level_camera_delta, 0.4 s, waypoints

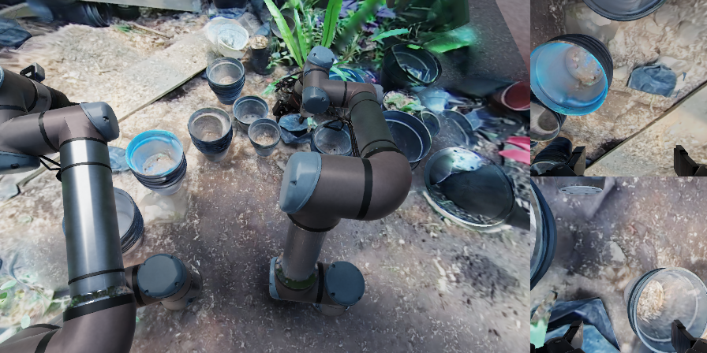R 105 905 708, -23 97 0, -96 -23 -14, 88. L -469 645 515, 3 88 47, -100 2 3, 87. Camera 1088, 2 89 46, 100 -2 0

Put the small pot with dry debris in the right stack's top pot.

R487513502498499500500
